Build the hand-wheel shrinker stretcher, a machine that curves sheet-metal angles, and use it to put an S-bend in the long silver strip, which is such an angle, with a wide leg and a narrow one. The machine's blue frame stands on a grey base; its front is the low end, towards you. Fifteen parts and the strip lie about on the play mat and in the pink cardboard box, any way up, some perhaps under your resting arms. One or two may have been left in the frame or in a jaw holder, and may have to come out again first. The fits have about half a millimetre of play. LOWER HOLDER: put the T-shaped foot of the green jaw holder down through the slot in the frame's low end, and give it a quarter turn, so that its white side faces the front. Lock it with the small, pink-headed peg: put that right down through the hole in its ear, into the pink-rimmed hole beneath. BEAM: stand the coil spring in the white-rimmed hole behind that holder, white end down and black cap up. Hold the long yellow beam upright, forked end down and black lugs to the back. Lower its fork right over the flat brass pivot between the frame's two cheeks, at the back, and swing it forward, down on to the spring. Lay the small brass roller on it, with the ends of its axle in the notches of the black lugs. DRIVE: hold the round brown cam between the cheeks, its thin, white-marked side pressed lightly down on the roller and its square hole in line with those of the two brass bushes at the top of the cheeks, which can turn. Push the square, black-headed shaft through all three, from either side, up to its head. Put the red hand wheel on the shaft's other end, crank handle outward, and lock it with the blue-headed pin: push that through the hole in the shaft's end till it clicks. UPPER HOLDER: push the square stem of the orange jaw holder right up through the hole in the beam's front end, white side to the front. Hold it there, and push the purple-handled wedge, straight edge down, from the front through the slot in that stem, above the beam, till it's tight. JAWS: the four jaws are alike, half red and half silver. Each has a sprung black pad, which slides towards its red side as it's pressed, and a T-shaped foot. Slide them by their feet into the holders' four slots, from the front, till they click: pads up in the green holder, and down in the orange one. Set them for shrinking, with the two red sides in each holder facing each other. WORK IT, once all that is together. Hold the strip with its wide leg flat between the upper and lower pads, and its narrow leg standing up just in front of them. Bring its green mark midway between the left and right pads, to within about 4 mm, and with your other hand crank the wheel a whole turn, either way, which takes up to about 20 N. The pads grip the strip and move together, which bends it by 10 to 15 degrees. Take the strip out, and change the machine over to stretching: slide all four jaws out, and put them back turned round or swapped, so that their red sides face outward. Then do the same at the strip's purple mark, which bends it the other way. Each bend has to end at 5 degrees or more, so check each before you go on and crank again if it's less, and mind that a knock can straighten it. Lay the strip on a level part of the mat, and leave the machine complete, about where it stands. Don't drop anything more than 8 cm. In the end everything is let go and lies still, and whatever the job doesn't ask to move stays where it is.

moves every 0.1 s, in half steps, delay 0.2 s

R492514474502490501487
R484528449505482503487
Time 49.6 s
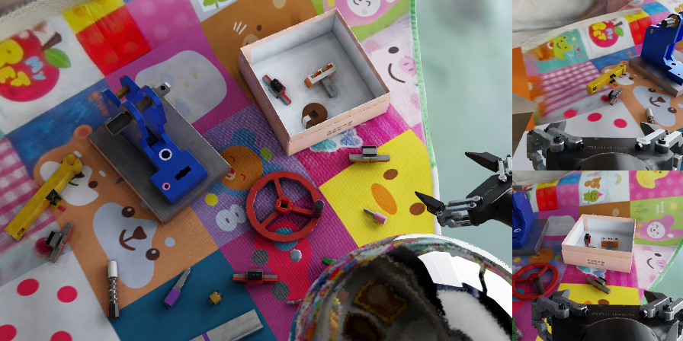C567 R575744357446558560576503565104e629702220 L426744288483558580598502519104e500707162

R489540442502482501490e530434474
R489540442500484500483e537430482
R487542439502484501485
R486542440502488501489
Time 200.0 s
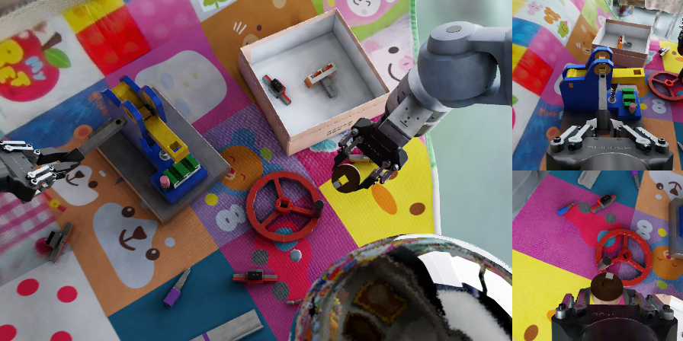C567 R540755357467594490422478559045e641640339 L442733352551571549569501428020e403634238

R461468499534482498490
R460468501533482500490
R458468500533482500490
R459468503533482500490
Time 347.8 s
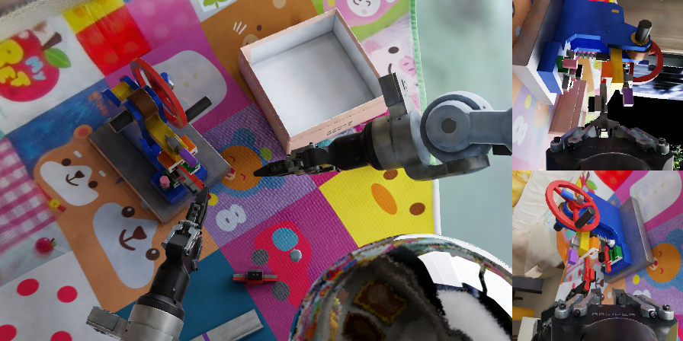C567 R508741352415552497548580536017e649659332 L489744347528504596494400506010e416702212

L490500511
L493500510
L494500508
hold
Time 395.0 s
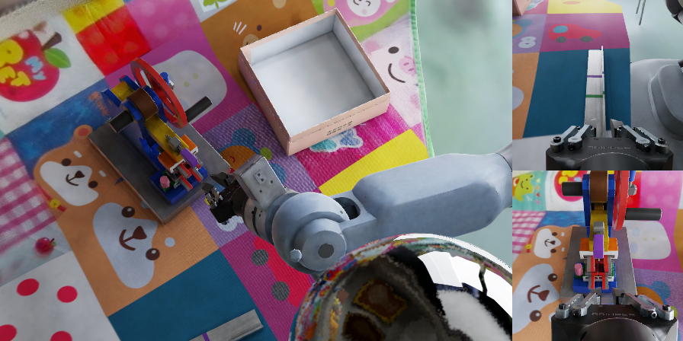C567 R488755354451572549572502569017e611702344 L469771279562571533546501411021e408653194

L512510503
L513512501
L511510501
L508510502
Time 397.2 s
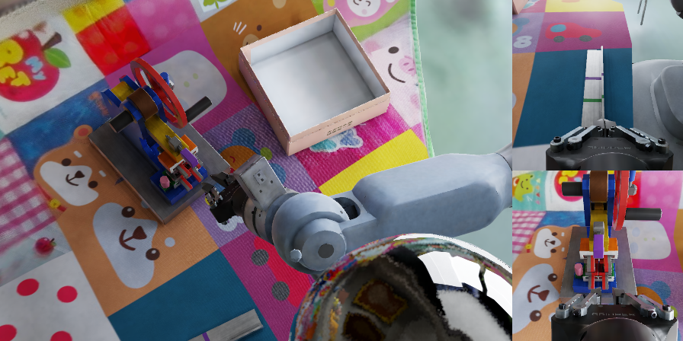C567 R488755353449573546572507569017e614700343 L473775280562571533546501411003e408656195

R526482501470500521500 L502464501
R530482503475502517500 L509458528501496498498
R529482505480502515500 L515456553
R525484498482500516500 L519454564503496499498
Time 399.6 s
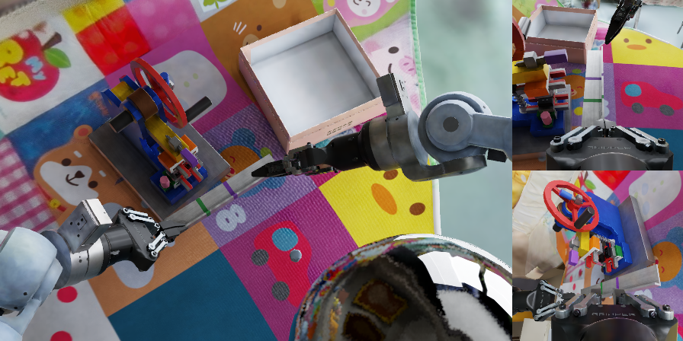C567 R507742351415552497548581534017e652673325 L482754336557571542559501419003e407689221

R501502503 L496494522
L498494519e494492517
L499496517e494488517
L499496513500498500498
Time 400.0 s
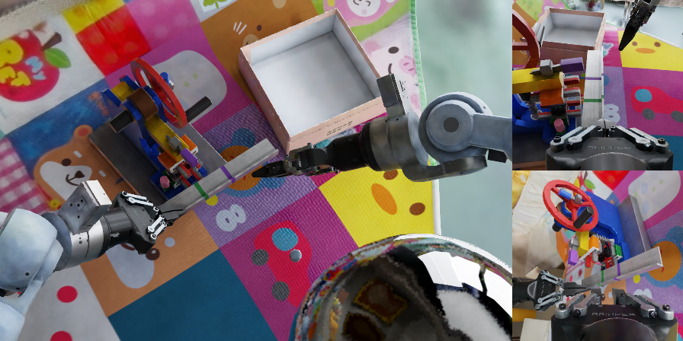C567 R507742351415552497548581534017e652673325 L481754341556571542560501420003e408691225

L501496512
L503496512
L501496512
L502496505
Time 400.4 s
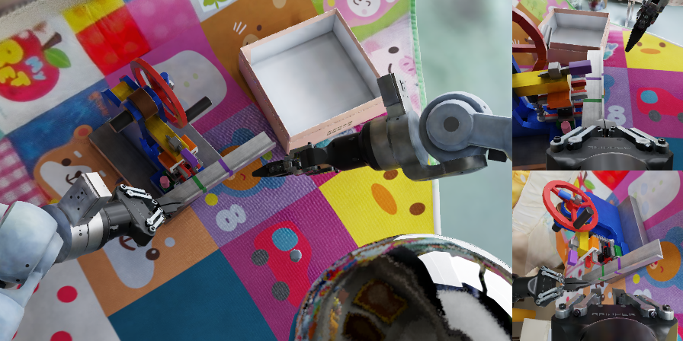C567 R507742352415552497548581534017e652673325 L480753344555571543560501420003e407690227

Le496490505
Le496490503
hold
hold
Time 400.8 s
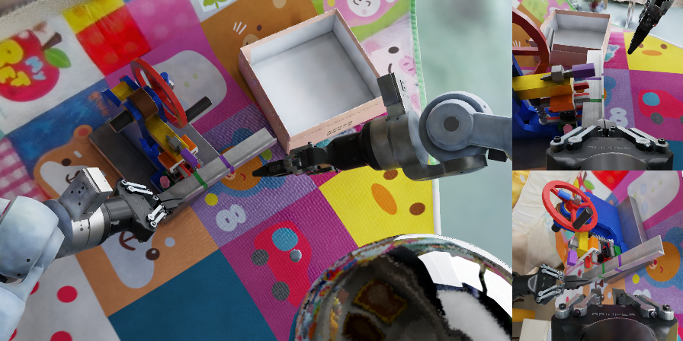C567 R507742352415552497549581534017e652673325 L481753345556571543560501420003e407690228

hold
R499498506512490503500
R496494514523480507500
R495492520528478506506
R493492519528478506506
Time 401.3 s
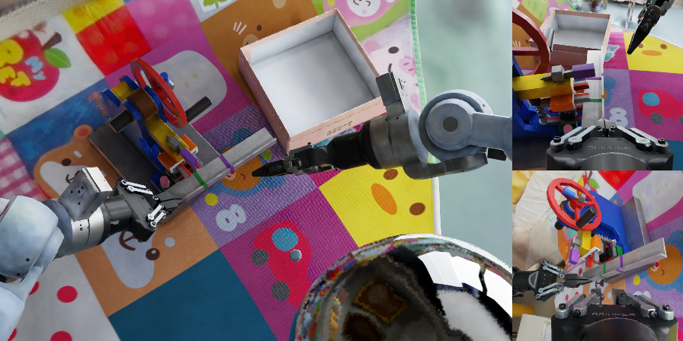C567 R507742353414551495544578544017e652674325 L480753345556571543560501420003e407689229

R493490521528476506508
R492490523528476506505
R492488527530478507506
R493490525529478509500
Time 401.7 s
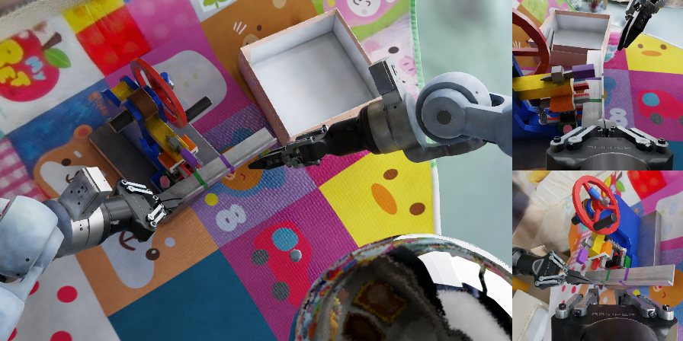C567 R505740356413549491533570564024e650675327 L481753344556571543560501420003e407689228

R491488529529478509506
R490490531528478506505
R488488530528476506506
R488488530528476506500e476498528
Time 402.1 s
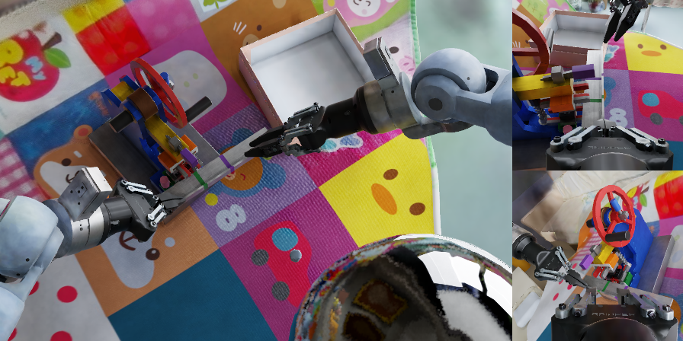C567 R503737361412546485514554583031e646677331 L481753344556571543560501420003e407689228

R490488531528478506500e476496528
R490490531530476507500
R488490530530476507500
R488492530528478506500
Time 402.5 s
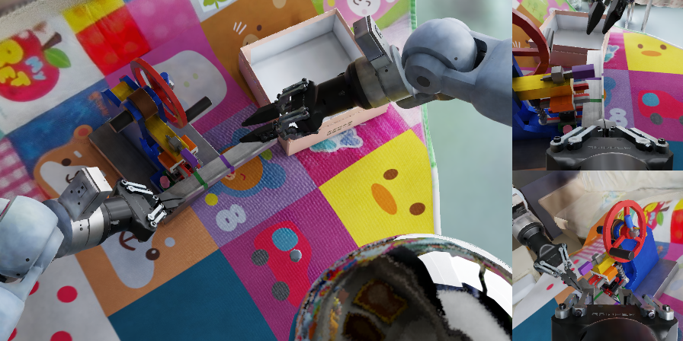C567 R501734367413545479496535594035e641678336 L481753344556571543560501420003e407689228

R487490527528478506500
R488492525528476506500
R488492525528476506500
R488494525528476506500
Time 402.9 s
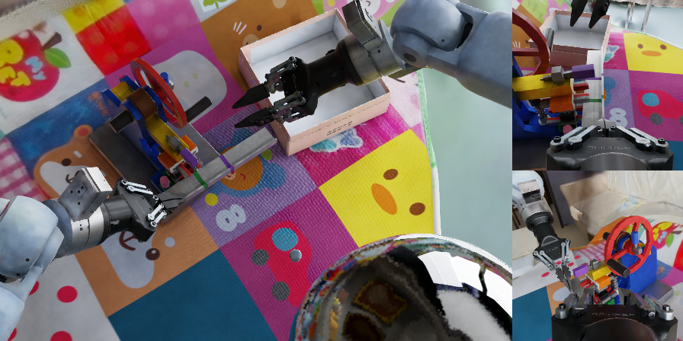C567 R498732372415546475481517597035e636679340 L481753344556571543560501420003e407689228

R487496523530476507500
R488498521530478507500
R495500511516488503500
R496502509516486503500
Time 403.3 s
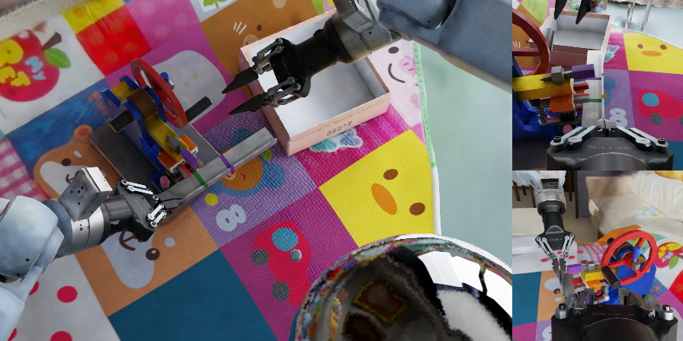C567 R495731377417547470462492592035e629680345 L481753344556571543560501420003e407689228

R495504506522480504500
R494500508516486503500
R494502504511490501500
R493508501511490501500
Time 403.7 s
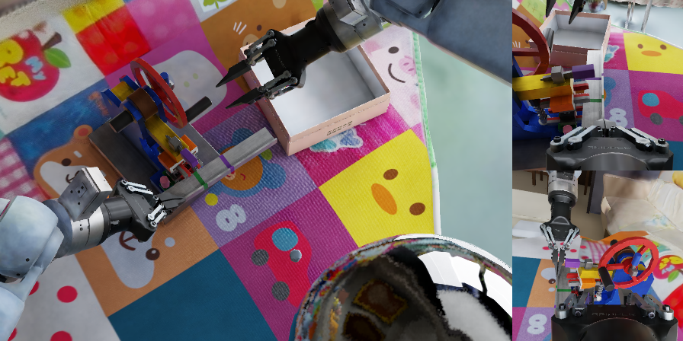C567 R493730379419548467454480586035e625680348 L481753344556571543560501420003e407689228

R489506499512490503500
R493508501511490501500
R495506502509492500500
R497502501504494500500
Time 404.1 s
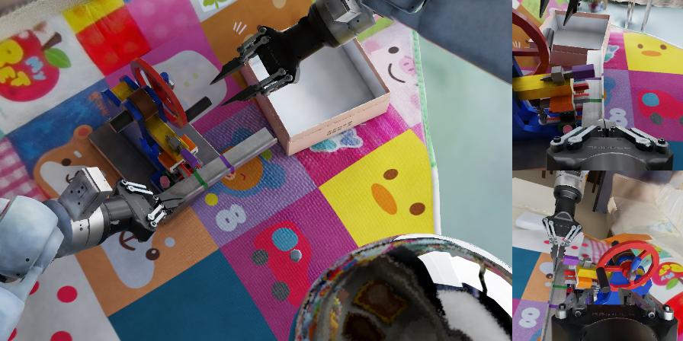C567 R491731379420550466448473581035e623680349 L481753344556571543560501420003e407689228

R503504499
R504506497
R502506496
R502504496
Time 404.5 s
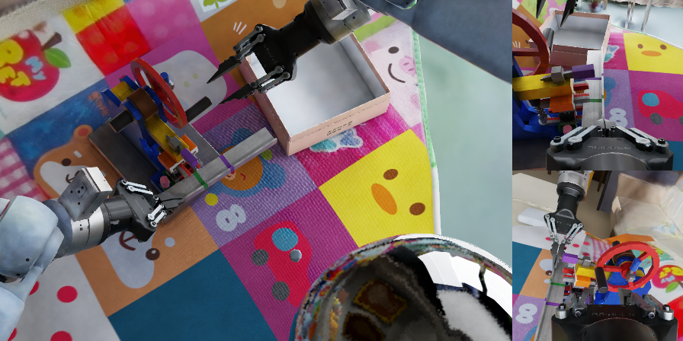C567 R490730380421550465447471580035e621680350 L481753344556571543560501420003e407689228

R502504496
R504504497
R504504497
R504504497
R502504496
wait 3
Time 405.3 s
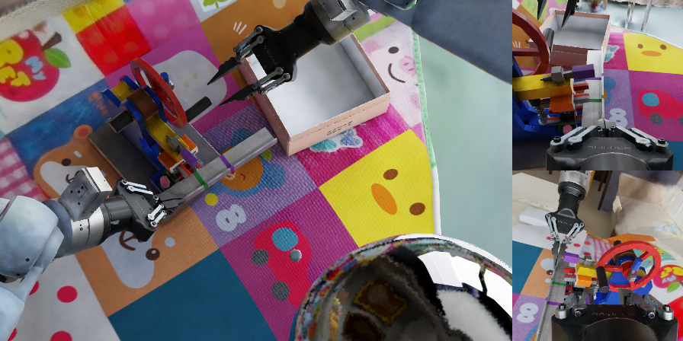C567 R491731379421551465446471579035e621680350 L481753344556571543560501420003e407689228

R494506495
R486510491
R488508492
R488508492
R486508496
R485510493
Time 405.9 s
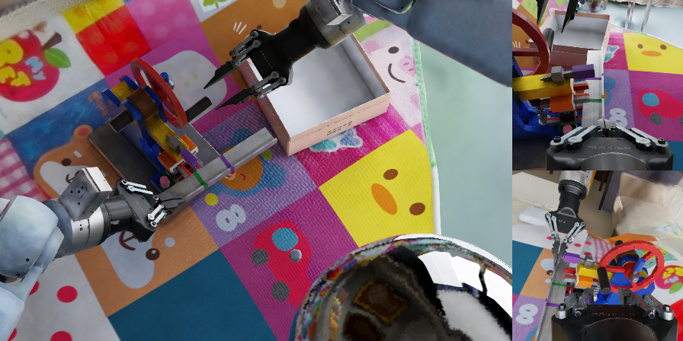C567 R489732378421551465446471579035e620681350 L481753344556571543560501420003e407689228

R493506497
R495506497
R490508498
R489510495
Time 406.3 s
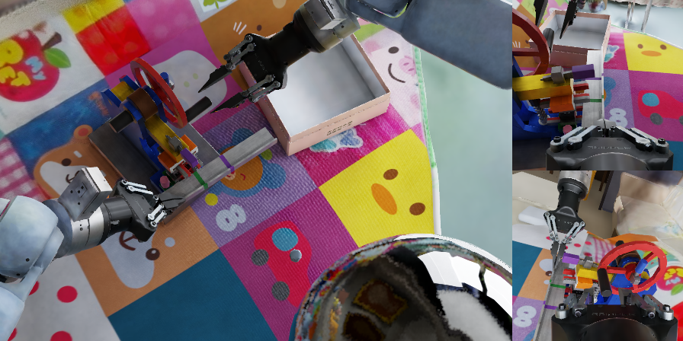C567 R487733377421551465446471579035e619681351 L481753344556571543560501420003e407689228

R491508496
R496506500
R496502500
R499502502500502500465
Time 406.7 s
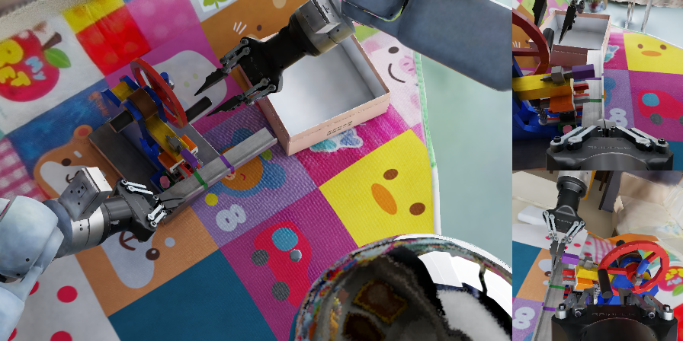C567 R485734376421551465446471579035e618682351 L481753344556571543560501420003e407689228

R499502502500502500465
R500502500500500500476
R500502500500500500482
R500502500500502500482
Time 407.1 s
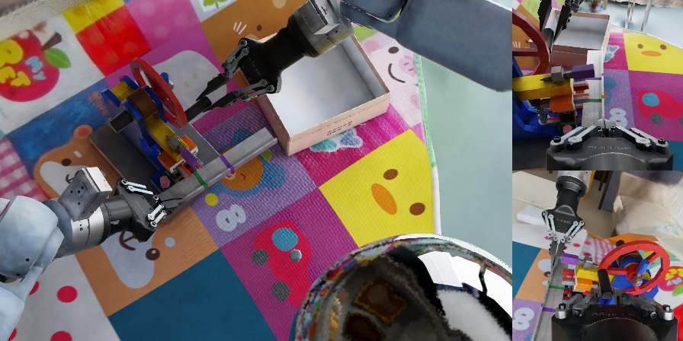C567 R485735376421551465446471579019e618682351 L481753344556571543560501420003e407689228

R501502503500502500482
R499500502
hold
hold
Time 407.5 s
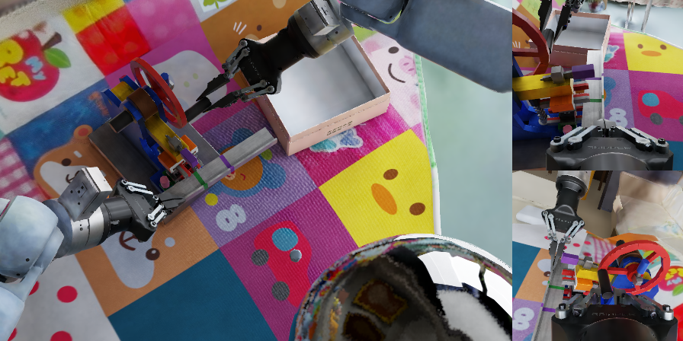C567 R485735376421551465446471579019e618682351 L481753344556571543560501420003e407689229

hold
L491500505
L483498508
L475500515
L476502518
L484502515
L490502513
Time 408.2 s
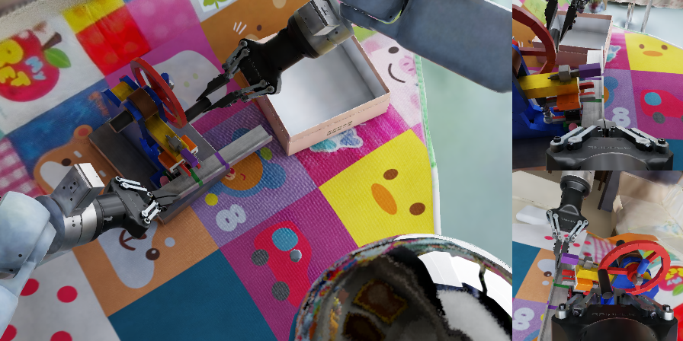C567 R485735376421551465446471579019e618682351 L477753346556571543560500420003e406688229

L490502513e496488509
L487502514e493486510
L489502510
L489504508
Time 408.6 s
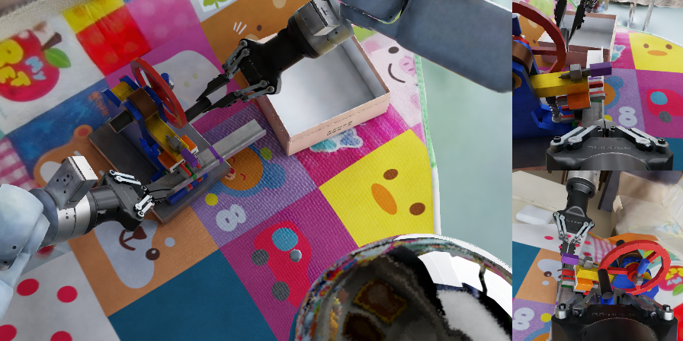C567 R485735376421551465447471579019e618682351 L476753349556571543560501420003e406688231

L492504507
L493504510
L494504508
L497504505
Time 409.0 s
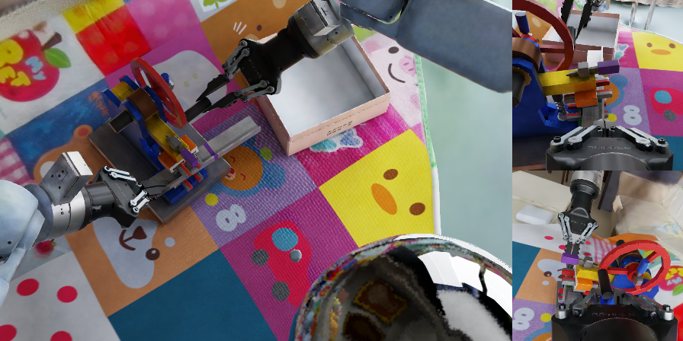C567 R485735376421551465447471579019e618682351 L474753350556571543560501420003e406687232

L498504504e496492503
Le496490503
hold
hold
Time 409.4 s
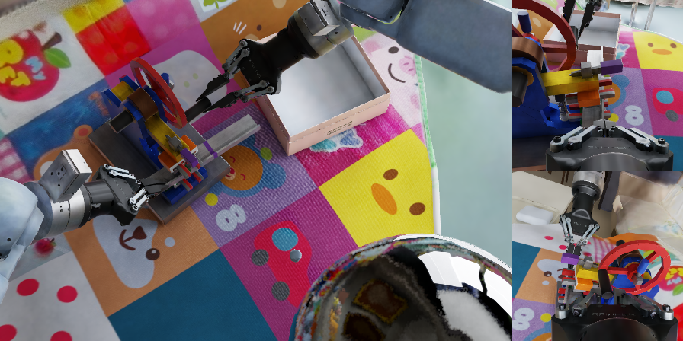C567 R485735376421551465447471579019e618682351 L474753351556571543560501420003e406687233

hold
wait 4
R499480502
R496462503 L498500499
R491448509 L496500498
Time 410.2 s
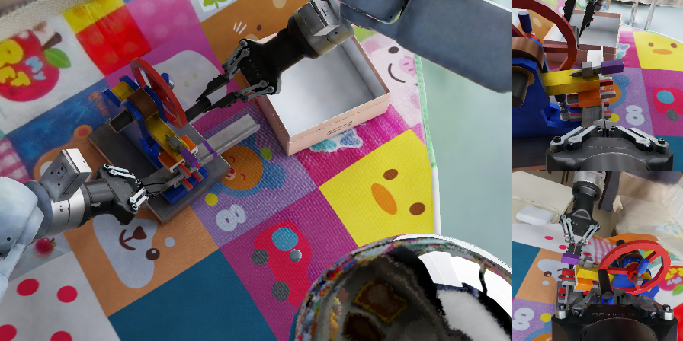C567 R485735376421551465447471580019e618682351 L474753351556571543560501420003e405686233

R484444515
R478446523
R474452528
R470468530
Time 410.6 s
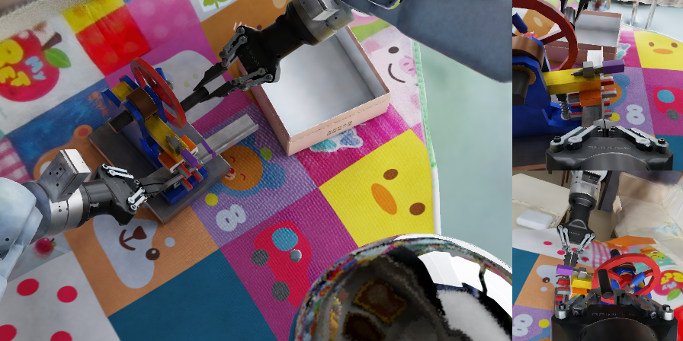C567 R483725378421551465447471579019e616679353 L473753351556571543560501420003e405686233

R471482529 Le495486502
R470490530 Le495484502
R471496529
R472504527
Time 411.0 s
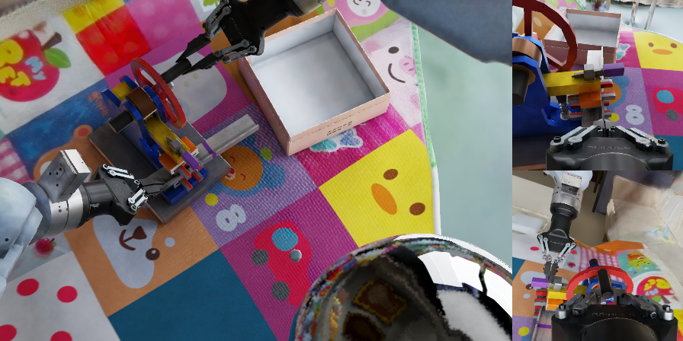C567 R478719385420550466448470580019e610678355 L473753351556571543560501420003e405685233

R473506525
R476512522
R479514521
R481514518
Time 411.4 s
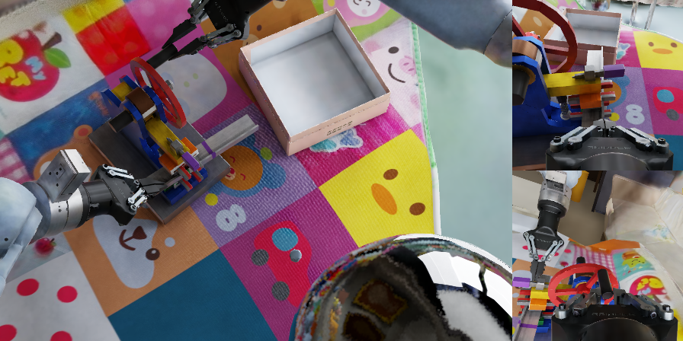C567 R472720390421551465447471579019e602678358 L473754351556571543560501420003e405684234

R484516515
R485516513 Le495486502
R488516512 Le495484502
R489516510
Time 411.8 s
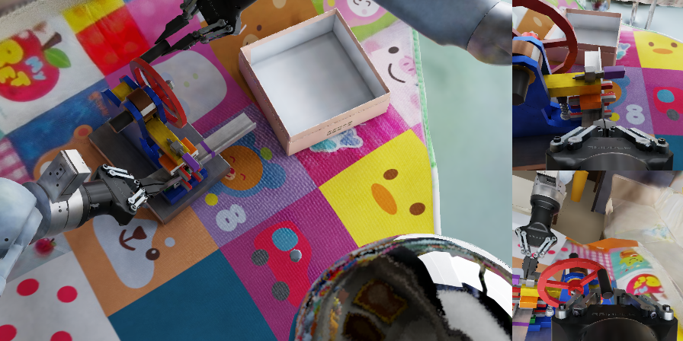C567 R469722393421550465447471579019e597678359 L473754351556571543560501420003e405683234

R489516510
R491516509
R491516509
R492518507
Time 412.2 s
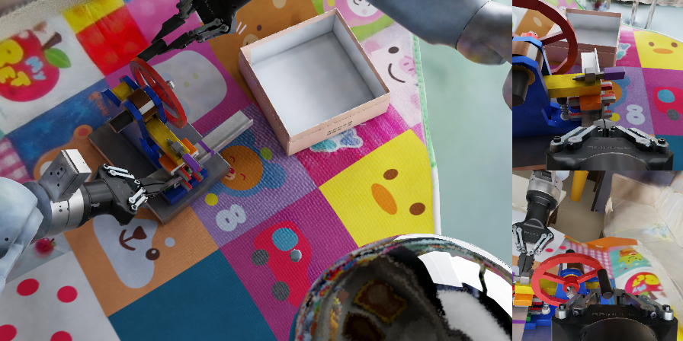C567 R468724395421550465446471579019e594679359 L473754351556571543560501420003e404682234

R492516507
R492518507
R495518506
R495518506 Le496486500
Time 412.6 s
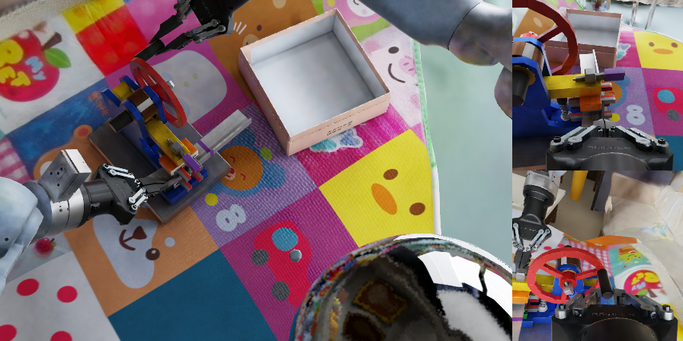C567 R467726396421550465446471579019e592679359 L473754351556571543560501420003e404682234

R496520505 Le496486500
R496520505
R496520505
R496522505
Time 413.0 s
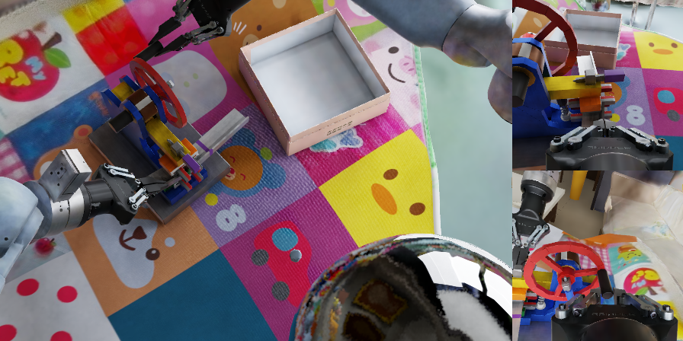C567 R466728396421550465447470579019e590680359 L473753351556571543560501420003e404681235

R496522503
R497522501 L496500498
R497522501 L496500498
R500528500 L496502498
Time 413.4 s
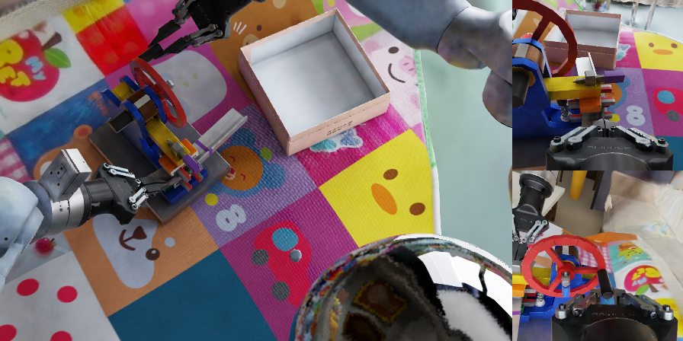C567 R466731397421550465447471579019e589681359 L474753351556571543560501420003e404681235

R500532500 L497502496
R504538495 L497502496e496486500
R508544493 L496502498e496486500
R513548486 L495502496
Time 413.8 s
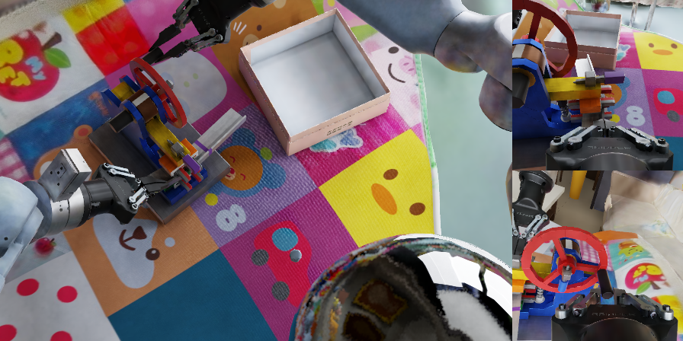C567 R466735397420550466447470579019e588683358 L474753351556570543560501420003e404680235

R518550480 L495502496
R523546473 L496502498
R528538469 L496502498
R533534462 L496502498
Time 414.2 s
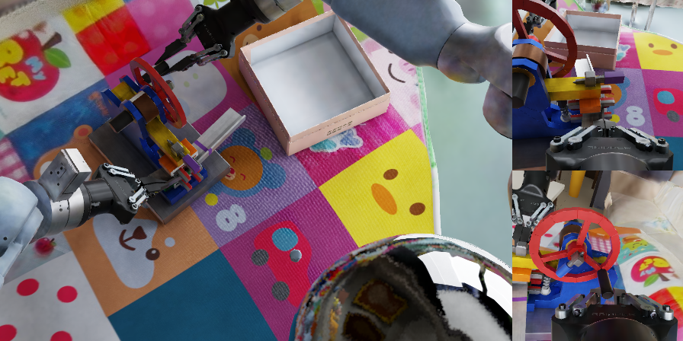C567 R468742395420550467448470580019e592686357 L474753351556571543560501420003e403679235

R537528458 L496502498
R538516456 L496502498
R536508455 L496504498
R535496457 L496504498
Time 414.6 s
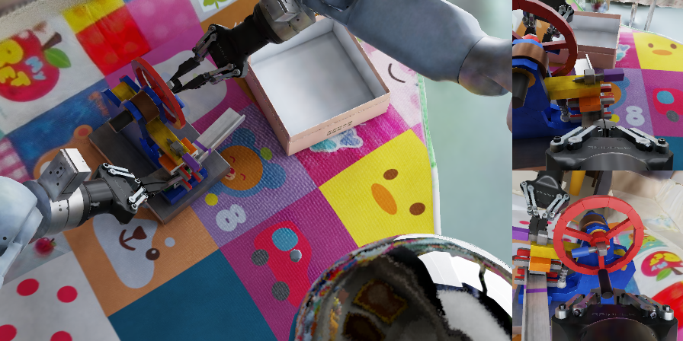C567 R474747389420550467448470580018e600687355 L473753351556571543560501420003e403679235

R535488459 Le497488501
R530478463 Le497488501
R529472467 L498504499
R516480479 L498504499
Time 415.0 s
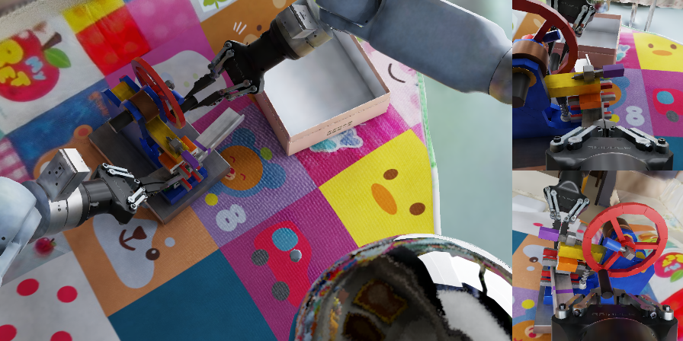C567 R480746382421551466447471580018e609687353 L473753351556571543560501420003e403678236

R511476485 L498504499
R510472487 L498504499
R513470486 L498504499
R508478493 L501504498
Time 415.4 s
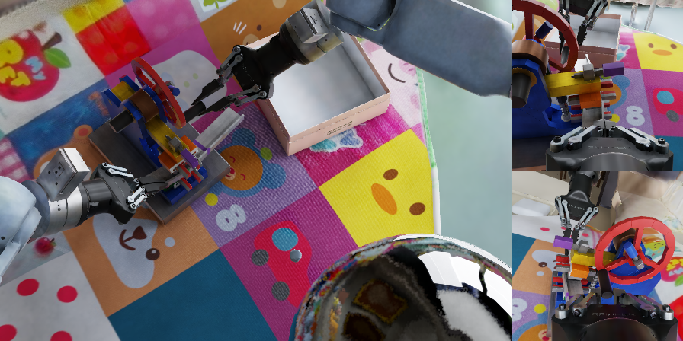C567 R483742378421551466447471580018e614685352 L473753351556571543560501420003e403677236

R504480495 L501504498
R504478497 L499504497
R504476497 L499504497
R504476497 L501504498
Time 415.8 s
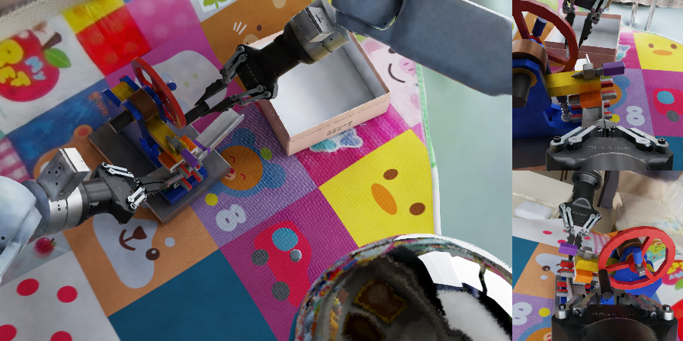C567 R484740377421551466447471580018e616683351 L473753351556571543560501420003e403677236

R501476498 L501504498
R501476498 L499504497e497488501
R501476498 L499504497e497488501
R500480500 L499504497
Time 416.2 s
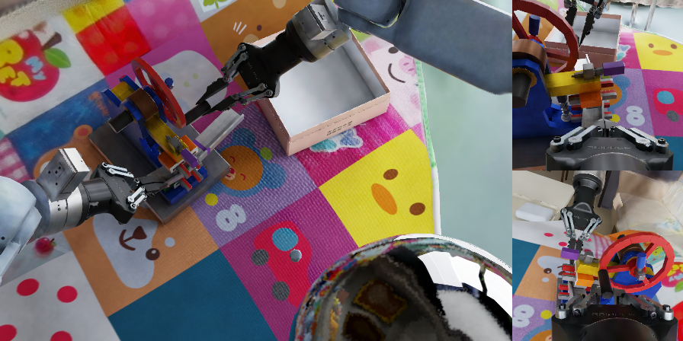C567 R485737376421551466447472580018e617683351 L473753351556570543560501420003e403677236

R499486502 L501504498
R499488502 L501504498
R499488502 L499504497
R499488502 L499504497
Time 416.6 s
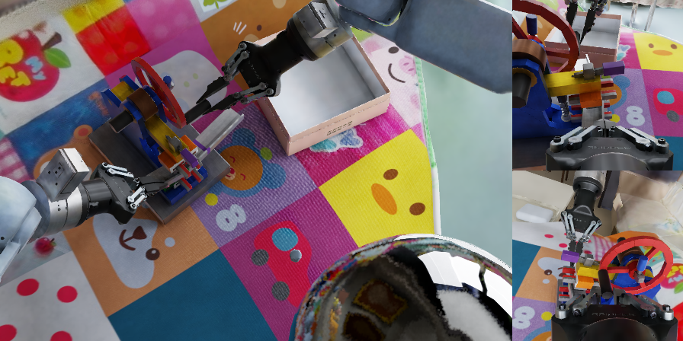C567 R485736376421551466447471580018e618682351 L473753351556570543560501420003e402676236

R499488502 L501504498
R499488502 L501504498
R499492502 L499504497
R499494502 L499504497
R499496502 L501504498
R499496502 L501504498
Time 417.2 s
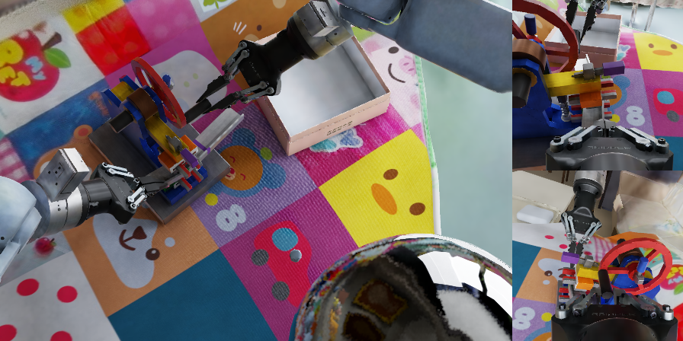C567 R485736376421551465446471579018e618682351 L473753351556570543560501420003e402676236

L499504497
L499504497
L501504498
L501504498
L499504497
L499504497
L501504498
L501504498
L499504497
L502502496
L503502493
L515500483
L523500473
L532502469
L532502469
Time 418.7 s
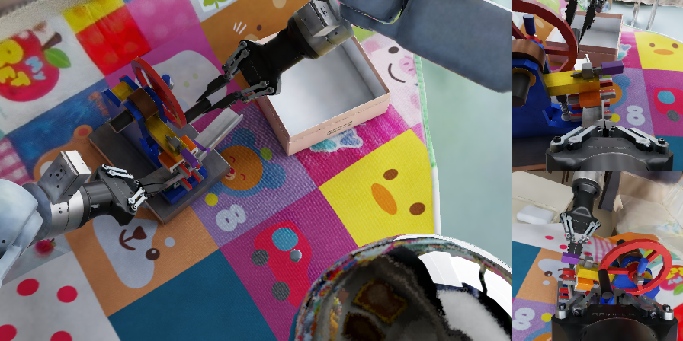C567 R485735376421551465446471579018e618682351 L474752350555571544561502421003e402675235

L531502470
L523502480
L521502483
L518500486
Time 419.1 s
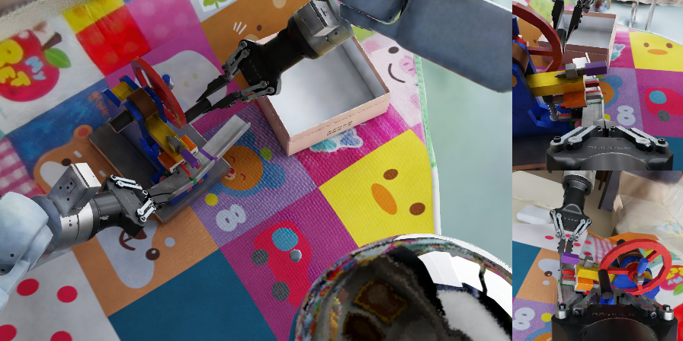C567 R485735376421551465446471579018e618682351 L477753346555571544561502421003e402675232

L519500482
L518498484
L518492491
L519490493
